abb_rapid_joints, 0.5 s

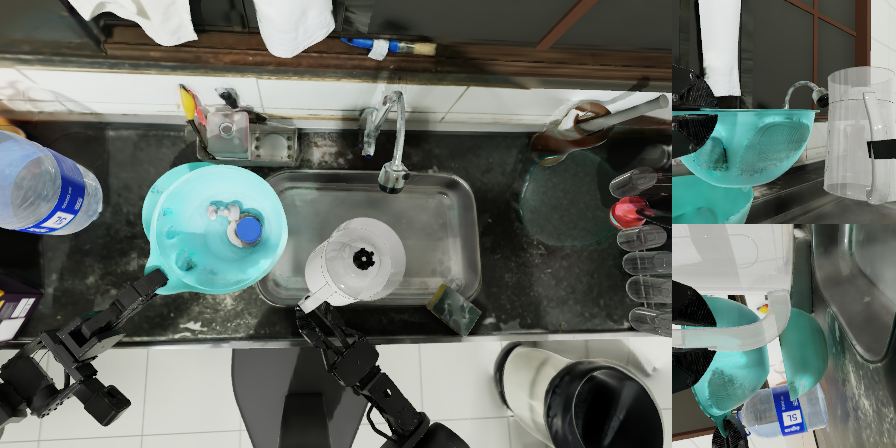R joints 46 -31 24 -138 171 3 -3, 257 1 180, 75 65 -11, -63 75 18, 17. L joints 55 50 30 -117 -53 -41 27, 311 246 232, 67 -74 1, 0 -1 -100, 3. Camera 299 5 856, 16 -9 -98, -2 -100 9
T_ROB_R: MoveAbsJ [46.2,-30.8,24.3,-137.7,171.1,2.6,-3.1], vmax, fine, tool0;
T_ROB_R: g_MoveTo 17.4;
T_ROB_L: MoveAbsJ [54.6,50.0,30.3,-117.2,-53.2,-40.9,26.9], vmax, fine, tool0;
T_ROB_L: g_MoveTo 3.3;

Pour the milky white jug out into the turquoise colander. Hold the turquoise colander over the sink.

T_ROB_R: MoveAbsJ [34.6,-27.8,40.3,-125.7,179.1,6.0,5.7], vmax, fine, tool0;
T_ROB_R: g_MoveTo 0.0;
T_ROB_L: MoveAbsJ [49.6,56.0,29.5,-105.6,-49.3,-42.1,29.7], vmax, fine, tool0;
T_ROB_L: g_MoveTo 0.0;
